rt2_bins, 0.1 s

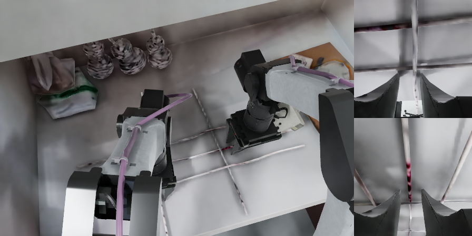R 324 -176 13, -1 1 -100, -100 7 2, 29. L 278 35 13, 0 0 -100, -23 -97 0, 29. Camera 39 80 750, 47 -18 -86, -36 -93 0

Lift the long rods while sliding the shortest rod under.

0 128 128 128 128 128 129 181 128 129 130 128 127 127 182
